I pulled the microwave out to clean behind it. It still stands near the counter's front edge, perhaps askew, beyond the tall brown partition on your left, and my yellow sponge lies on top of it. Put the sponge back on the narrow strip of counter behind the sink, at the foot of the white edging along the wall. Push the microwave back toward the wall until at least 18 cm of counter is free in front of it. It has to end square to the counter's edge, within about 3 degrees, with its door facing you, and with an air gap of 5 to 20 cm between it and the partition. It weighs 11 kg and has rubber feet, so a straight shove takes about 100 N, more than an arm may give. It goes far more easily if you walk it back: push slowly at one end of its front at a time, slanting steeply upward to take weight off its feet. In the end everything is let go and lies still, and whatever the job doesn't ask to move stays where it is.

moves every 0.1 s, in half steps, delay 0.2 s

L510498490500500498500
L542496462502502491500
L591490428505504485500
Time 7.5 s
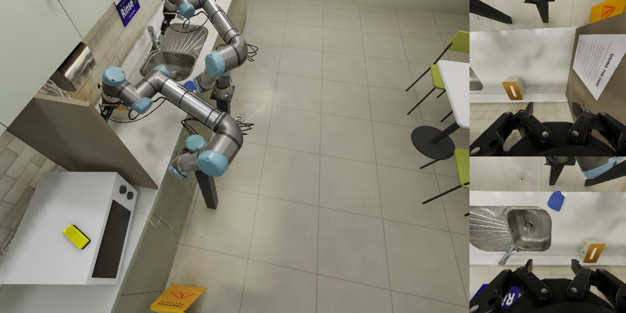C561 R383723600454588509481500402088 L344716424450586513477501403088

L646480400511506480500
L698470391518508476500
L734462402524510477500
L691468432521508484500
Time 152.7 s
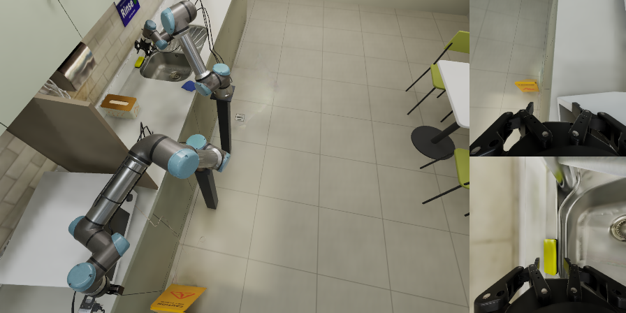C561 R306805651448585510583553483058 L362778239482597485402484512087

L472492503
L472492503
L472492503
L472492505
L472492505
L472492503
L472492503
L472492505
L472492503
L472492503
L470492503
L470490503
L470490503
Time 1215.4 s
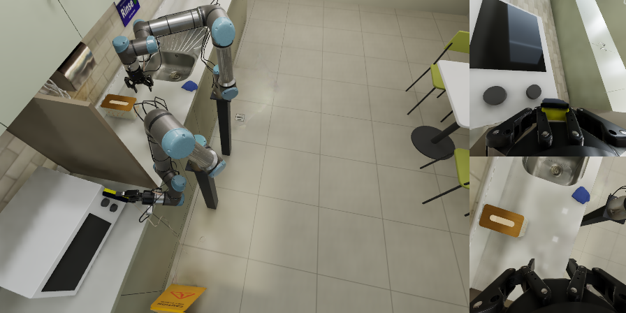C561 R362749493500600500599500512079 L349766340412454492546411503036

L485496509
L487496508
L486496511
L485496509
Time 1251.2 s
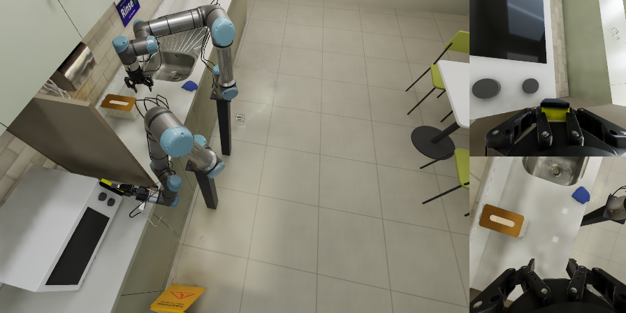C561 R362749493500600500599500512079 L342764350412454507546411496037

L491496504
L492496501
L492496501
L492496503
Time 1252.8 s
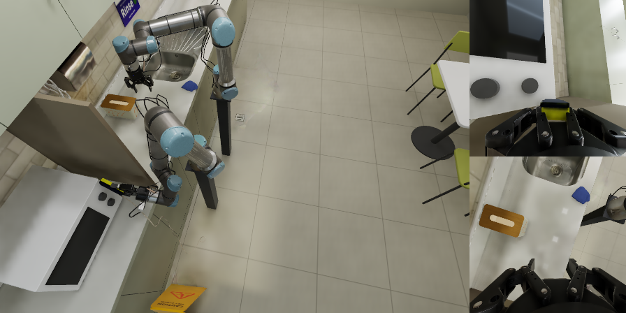C561 R362749493500600500599500512079 L342763350412454508546411496038

L489496508
L489496506
L489496506
L489496508
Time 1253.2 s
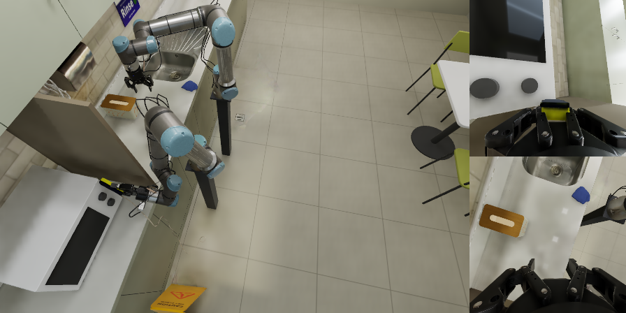C561 R362749493500600500599500512079 L342763350412454507546411496038

L489494508
L487496506
L489496506
L491496506
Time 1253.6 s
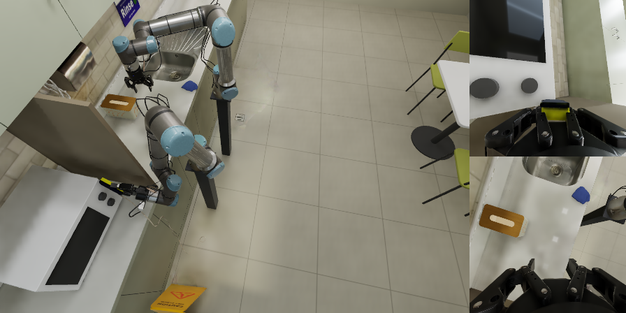C561 R362749493500600500599500512079 L342763351412454507546411496038

L489496506
L489496504
L491496504
L500500500
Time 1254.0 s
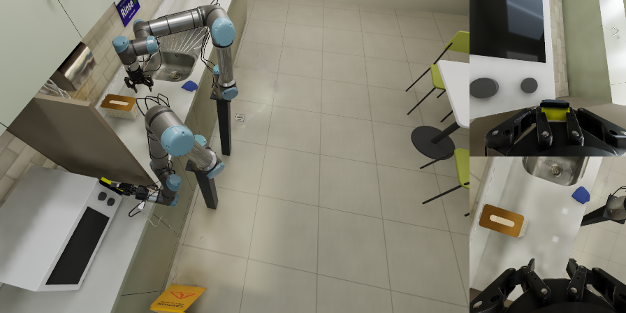C561 R362749493500600500599500512079 L342763351412454508546411496038

L500500500
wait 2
L504500497
L508500497
L508500497
L508502497
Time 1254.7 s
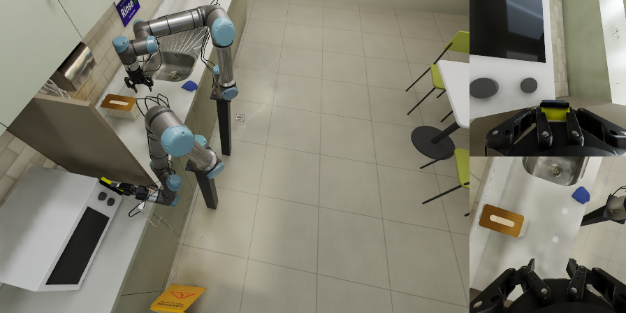C561 R362749493500600500599500512079 L342763351412453508546411496038

L506504497
L506506497
L504508497
L504508497
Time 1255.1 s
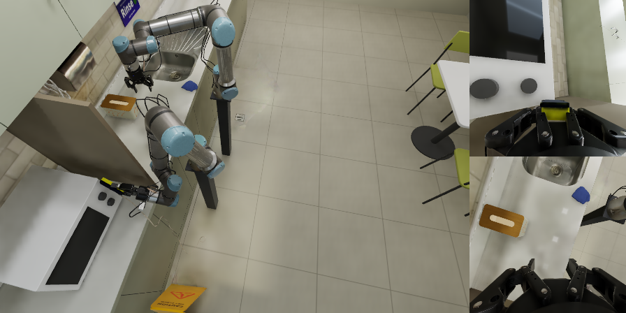C561 R362749493500600500599500512079 L342763350412453508546412496038

L502508498
L502508498
L502508498
L501508496
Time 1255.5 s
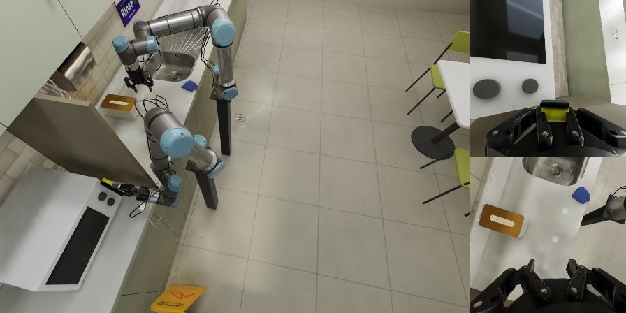C561 R362749493500600500599500512079 L343764350412453508546411496038

L499508496
L499508496
L500506498
L500506498500498502490
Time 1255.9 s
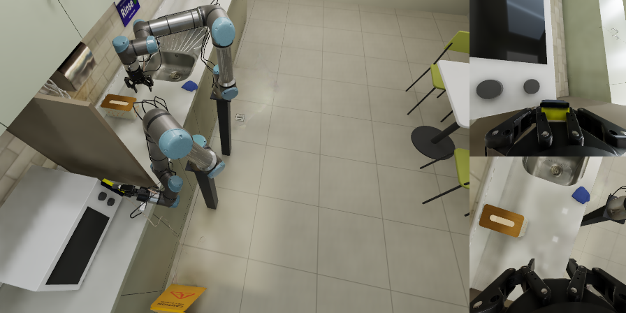C561 R362749493500600500599500512079 L343765350412454508546411496038

L502506498
L502506498
L502506498
L500506500
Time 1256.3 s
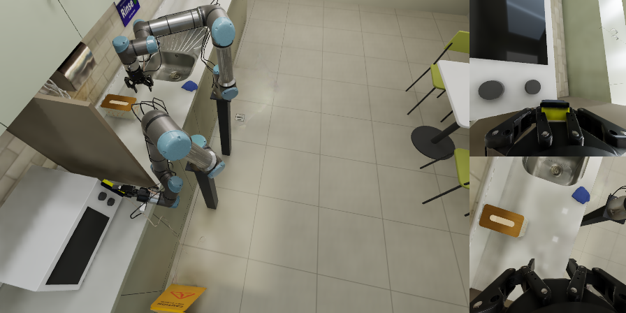C561 R362749493500600500599500512079 L343766349412453508547412496038

L500504500
hold
hold
hold
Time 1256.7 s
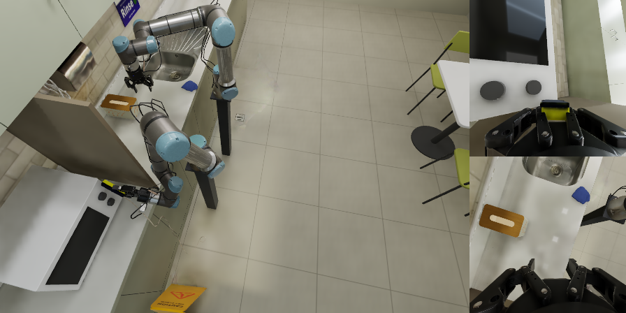C561 R362749493500600500599500512079 L343766349412453507547412496038

hold
L498500500
L496500501
hold
L494500501
L494500501
L494500501
L494498501
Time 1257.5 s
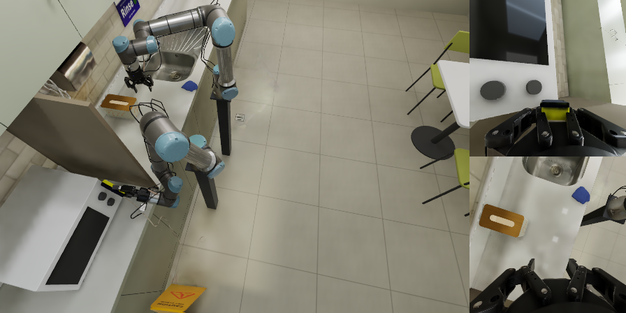C561 R362749493500600500599500512079 L342766349412453507547412496038

L494498501
L496496501
L496494501
L496494503
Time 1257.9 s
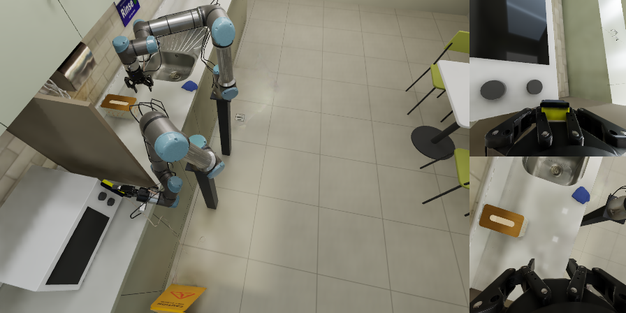C561 R362749493500600500599500512079 L342767350412453507547412496038

L496492503
L496492503
L496492503
L494492503
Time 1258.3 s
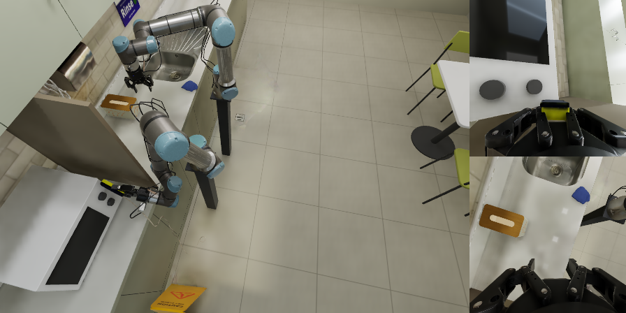C561 R362749493500600500599500512079 L342766350412453507547412496038

L495492505
L495492505
L495492505
L495492505
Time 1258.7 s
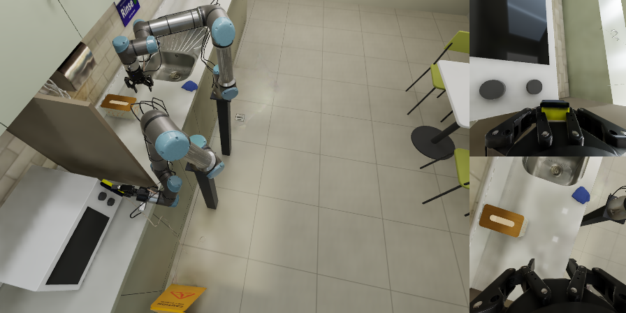C561 R362749493500600500599500512079 L341766350412453506547412496038

L494494503
L494494503
L494494503
L494494503
L494496503
L494496501
L494496503
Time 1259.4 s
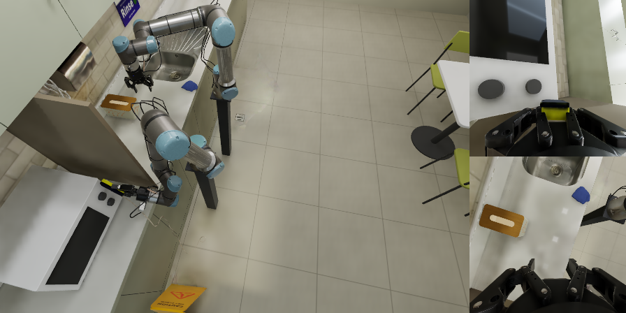C561 R362749493500600500599500512079 L342766350412453507547412496038

L494496503
L494496503
L494496503
L494494503
L494492503
L494492503
L493490505
L493490505
L493488505
L493488505
L491490506
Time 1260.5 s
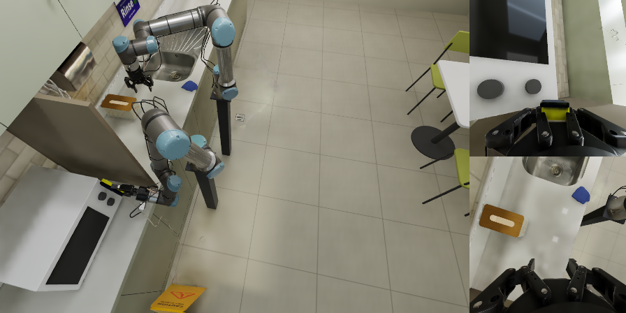C561 R362749493500600500599500512079 L341765350412453506547412496038

L491490506
L491488506
L491488508
L489490508
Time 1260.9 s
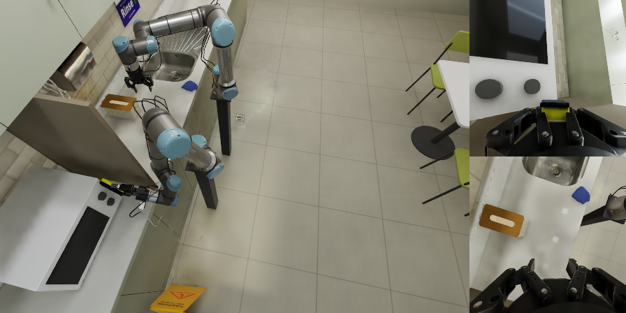C561 R362749493500600500599500512079 L341765350412453506547412496038

L491488508
L491488506
L491490506
L491490506
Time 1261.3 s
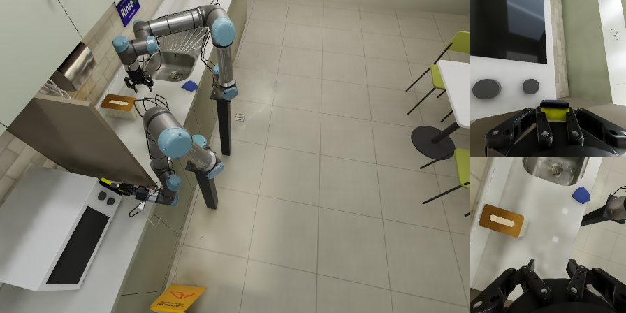C561 R362749493500600500599500512079 L341764351412453506547412496038

L492492503
L492492503
L492494503
L492494503
